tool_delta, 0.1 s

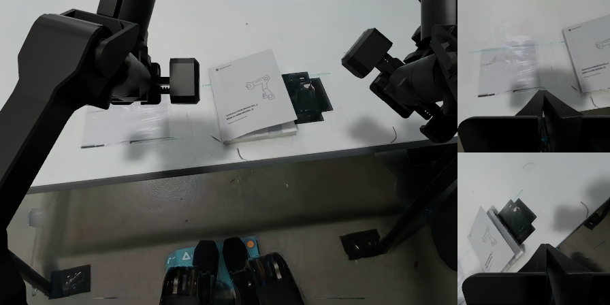R 253 436 430, -1 79 61, 78 39 -49, 0. L -127 435 430, 1 80 60, 100 -2 1, 0. Camera 622, 1 81 58, 100 -2 0

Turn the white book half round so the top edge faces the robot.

R498495509500498504500 L500503507500499499500
